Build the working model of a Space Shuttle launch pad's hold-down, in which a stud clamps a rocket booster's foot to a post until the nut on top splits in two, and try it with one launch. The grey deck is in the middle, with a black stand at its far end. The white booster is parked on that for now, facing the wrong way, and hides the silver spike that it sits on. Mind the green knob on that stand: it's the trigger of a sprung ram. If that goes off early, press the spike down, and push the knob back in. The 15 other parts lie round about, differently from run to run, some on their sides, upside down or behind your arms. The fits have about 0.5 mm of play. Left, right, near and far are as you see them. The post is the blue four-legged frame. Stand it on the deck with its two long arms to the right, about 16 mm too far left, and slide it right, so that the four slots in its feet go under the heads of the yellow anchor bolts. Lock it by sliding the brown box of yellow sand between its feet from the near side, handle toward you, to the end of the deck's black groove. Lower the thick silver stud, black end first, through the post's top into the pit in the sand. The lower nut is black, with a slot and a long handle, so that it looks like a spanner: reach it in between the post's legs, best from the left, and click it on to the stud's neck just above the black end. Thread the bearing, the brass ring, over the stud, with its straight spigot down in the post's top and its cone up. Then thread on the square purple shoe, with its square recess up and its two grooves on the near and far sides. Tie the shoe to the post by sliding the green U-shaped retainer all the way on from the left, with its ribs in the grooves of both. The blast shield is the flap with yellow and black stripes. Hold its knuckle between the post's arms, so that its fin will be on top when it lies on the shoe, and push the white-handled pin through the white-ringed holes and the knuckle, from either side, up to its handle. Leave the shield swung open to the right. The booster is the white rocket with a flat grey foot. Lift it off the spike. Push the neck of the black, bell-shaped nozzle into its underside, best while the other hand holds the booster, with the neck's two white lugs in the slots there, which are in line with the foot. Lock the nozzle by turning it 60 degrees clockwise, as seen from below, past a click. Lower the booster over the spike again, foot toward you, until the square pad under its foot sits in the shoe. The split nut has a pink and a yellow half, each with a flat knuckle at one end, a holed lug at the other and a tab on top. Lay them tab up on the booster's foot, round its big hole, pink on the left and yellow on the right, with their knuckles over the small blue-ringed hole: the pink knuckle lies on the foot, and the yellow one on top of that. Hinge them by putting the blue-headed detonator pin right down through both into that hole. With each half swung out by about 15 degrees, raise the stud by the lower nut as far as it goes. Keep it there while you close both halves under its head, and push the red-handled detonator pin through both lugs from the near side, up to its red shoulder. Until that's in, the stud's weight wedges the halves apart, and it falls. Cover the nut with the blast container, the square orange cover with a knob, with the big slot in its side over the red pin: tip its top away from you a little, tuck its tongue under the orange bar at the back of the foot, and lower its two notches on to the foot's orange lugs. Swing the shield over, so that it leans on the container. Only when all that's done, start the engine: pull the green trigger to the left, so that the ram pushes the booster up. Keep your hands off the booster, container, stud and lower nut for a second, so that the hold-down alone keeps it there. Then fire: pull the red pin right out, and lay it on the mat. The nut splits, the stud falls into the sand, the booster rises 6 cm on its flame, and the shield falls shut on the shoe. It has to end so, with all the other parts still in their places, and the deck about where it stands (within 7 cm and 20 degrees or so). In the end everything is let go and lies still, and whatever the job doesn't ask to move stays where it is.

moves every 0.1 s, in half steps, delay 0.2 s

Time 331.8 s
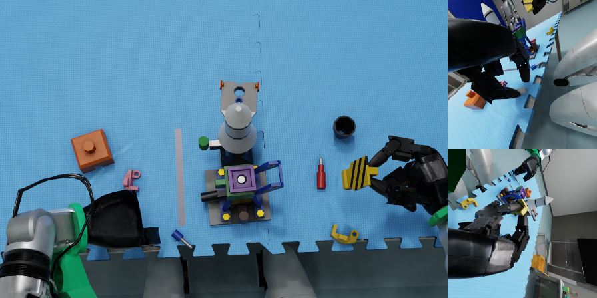C573 R550714309400494501501487599011e581697246 L461751291497599515400496506025e439696252

L496518502
L498518502
L498516502
L498512502e503492510
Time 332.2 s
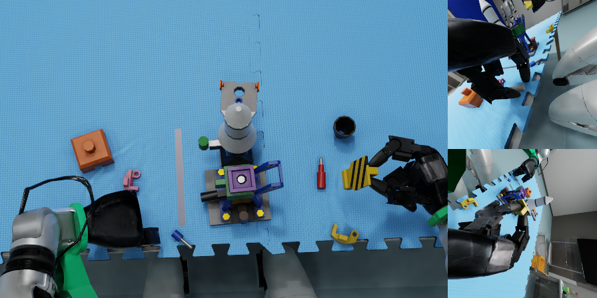C573 R551714309400495501501487599011e581697246 L460754291498599514400497506025e440696254

L498506502e499490510
hold
hold
hold
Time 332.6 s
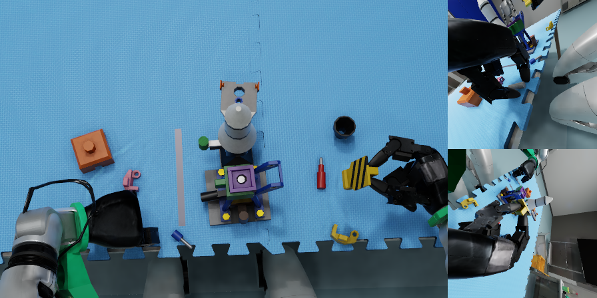C573 R551714309400495501501487599011e581697246 L460755292497599515400496507025e441695255

hold
L500500500498500502478
L500500500498500502478
L498502500500500502487
